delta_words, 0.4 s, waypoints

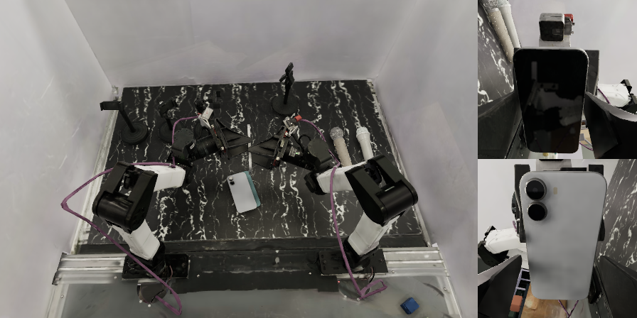R 25 752 466, -93 -9 34, -1 97 24, 90. L 4 747 497, 91 -4 40, 6 -97 -23, 71. Camera 962, -2 86 51, 100 2 0

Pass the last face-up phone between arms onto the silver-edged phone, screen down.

R right 1 up 1 tipaway 0 close 61 L up 1 tipaway 0 close 41
